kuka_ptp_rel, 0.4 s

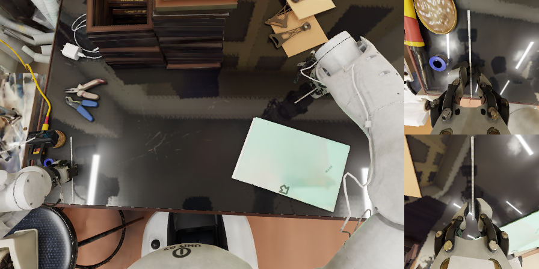R joints -130 70 90 -74 113 44 25, 514 -431 33, 13 -23 -96, -87 -48 0, 14. L joints 99 20 -92 -129 -29 36 -41, 333 338 11, 26 1 -97, 3 -100 0, 14. Camera 252 -47 775, 19 -2 -98, -9 -100 0

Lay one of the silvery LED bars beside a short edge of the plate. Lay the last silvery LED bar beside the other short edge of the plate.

R: PTP_REL {A1 -2.65, A2 1.97, A3 -4.21, A4 4.01, A5 0.90, A6 -3.26, A7 4.11}
R: GRIP(14.2)
